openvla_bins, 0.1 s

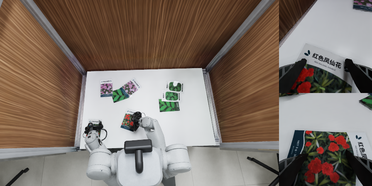R -78 234 1280, -60 8 79, 27 -92 30, 81. L -380 250 1278, -22 -35 91, 94 -32 10, 82. Camera 1301, -1 -33 -95

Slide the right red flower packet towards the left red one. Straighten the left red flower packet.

124 130 127 127 128 124 255 127 128 127 128 128 129 255
